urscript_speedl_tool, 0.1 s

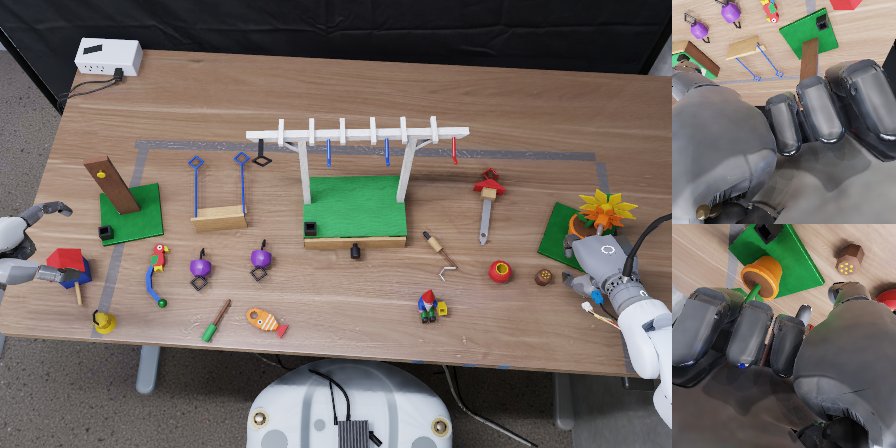R 438 1032 414, 3 98 21, -22 22 -95, 27, tips -46 -147 235, -43 -180 234, -20 -146 137, 1 -146 132, 19 -154 122. L -427 853 367, 51 85 13, -32 5 95, 96, tips -48 118 233, -51 231 232, -8 146 136, 12 148 131, 31 153 121. Camera 1133, 0 90 43, 100 0 0

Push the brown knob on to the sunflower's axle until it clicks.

speedl(in_tool([-0.017, 0.008, 0.025, -0.44, -0.37, 0.35]), a=5) # right
rq_move(177) # right
set_thumb([0.000, 0.000, 0.000]) # right
set_index([0.000, 0.000, 0.000]) # right
set_middle([0.000, 0.000, 0.000]) # right
set_ring([0.000, 0.000, 0.000]) # right
set_little([0.000, 0.000, 0.000]) # right
speedl(in_tool([0.000, 0.000, 0.000, 0.00, 0.00, 0.00]), a=5) # left
rq_move(0) # left
set_thumb([0.000, 0.000, 0.000]) # left
set_index([0.000, 0.000, 0.000]) # left
set_middle([0.000, 0.000, 0.000]) # left
set_ring([0.000, 0.000, 0.000]) # left
set_little([0.000, 0.000, 0.000]) # left
